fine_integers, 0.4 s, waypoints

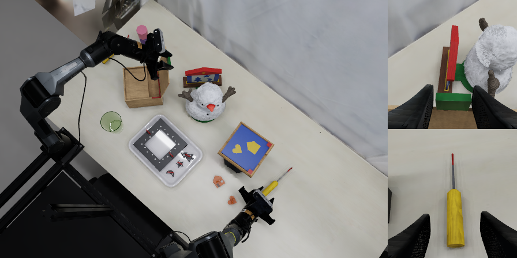R 383 -414 63, 81 -9 -58, -11 -99 -1, 50. L 480 156 257, 52 -46 -72, -66 -75 0, 40. Camera 170 -243 1273, 18 16 -97, 67 -74 0
38347,-41404,6298,27428,-1608,14235,4993,48029,15577,25683,25205,-9510,10213,3963

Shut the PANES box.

38318,-41411,6296,27430,-1614,14217,4976,48068,15468,25345,25231,-9514,10129,2383
